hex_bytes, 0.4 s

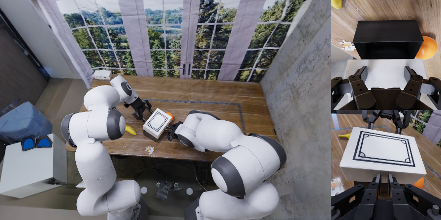R 24 1005 523, -60 56 57, 57 -21 80, 13. L -105 1005 613, 57 73 -36, 55 -2 83, 67. Camera 1156, 1 83 55, 100 -1 0

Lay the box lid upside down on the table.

805806805800800800D8180380480180D7FF809368
